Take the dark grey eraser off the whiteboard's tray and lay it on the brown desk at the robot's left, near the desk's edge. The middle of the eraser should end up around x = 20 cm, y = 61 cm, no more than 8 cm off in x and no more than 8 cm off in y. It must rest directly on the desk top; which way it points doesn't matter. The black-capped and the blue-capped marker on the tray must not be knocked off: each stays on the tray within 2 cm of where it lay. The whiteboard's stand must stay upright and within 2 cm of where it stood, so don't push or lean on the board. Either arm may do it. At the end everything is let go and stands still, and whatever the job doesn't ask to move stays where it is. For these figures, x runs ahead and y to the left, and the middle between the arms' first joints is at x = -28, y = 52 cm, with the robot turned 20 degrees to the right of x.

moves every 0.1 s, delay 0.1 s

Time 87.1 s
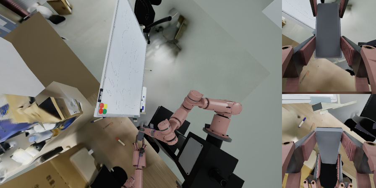C583 R504700203460591491588536468045e575657251 L499702190503570571590529468045e473694098

L500500500500500500489
R500500500500500500536
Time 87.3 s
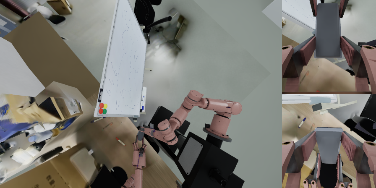C583 R504700203460591491588536468045e575657251 L499702190503570571590529468045e473694098

R500500500500500500536
R500500500500500500528
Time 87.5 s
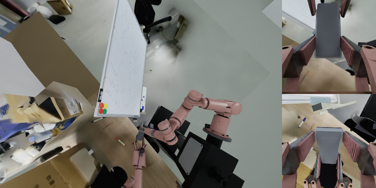C583 R504700203460591491588536468071e575657251 L499702190503570571590529468045e473694098

R500500500500500500510
hold
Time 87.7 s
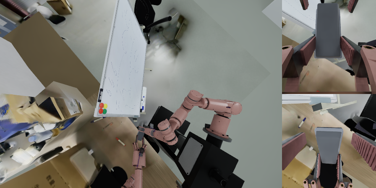C583 R504700203460591491588536468079e575657251 L499702190503570571590529468045e473694098

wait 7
L499505500e500504498
L495517500499501498490e501512492
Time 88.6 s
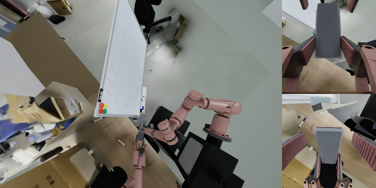C583 R504700203460591491588536468080e575657251 L499702190503570571590529468045e473695098

L489533500497501495490e502522484
L483549498495500493490e504530477
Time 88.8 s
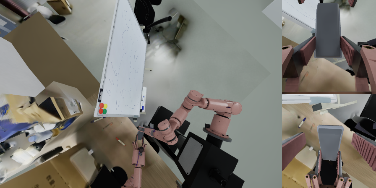C583 R504700203460591491588536468080e575657251 L497709190506571570590526466045e473699094

L479564494494500492490e507536470
L476576489494499491490e511540462
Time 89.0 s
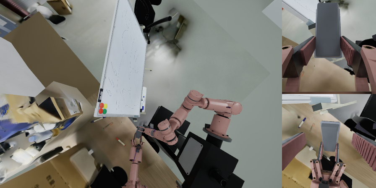C583 R504700203460591491588536468080e575657251 L492722189510573567591520464045e475707088

L474586481494498491490e515540456
L474593471494497492490e519538452
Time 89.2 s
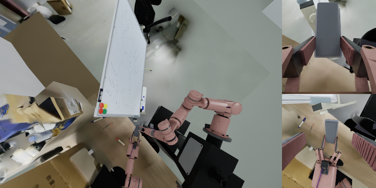C583 R504700203460591491588536468080e575657251 L487739186514575565592513464045e478715080

L475597461494496494490e522534450
L478597452493496496490e524527450
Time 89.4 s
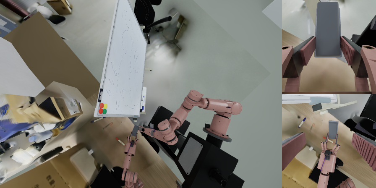C583 R504700203460591491588536468080e575657251 L481759179516576562594508466045e482722069

L483592445493496497490e524521454
L487581444493497498490e523515458
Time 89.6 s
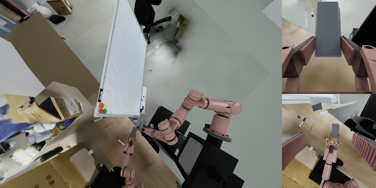C583 R504700203460591491588536468080e575657251 L477779168516579559595505468045e487727060

L491567447493497499490e519509466
L495549458495497500490e515505474
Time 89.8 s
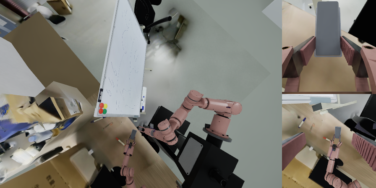C583 R504700203460591491588536468080e575657251 L475790159516581556595503469045e490729054

L498529473497499500490e509503484
L500511489e503501495
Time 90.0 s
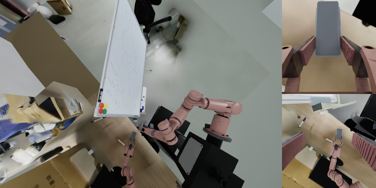C583 R504700203460591491588536468080e575657251 L475801150515583553595502470045e493730049

L500502498
hold
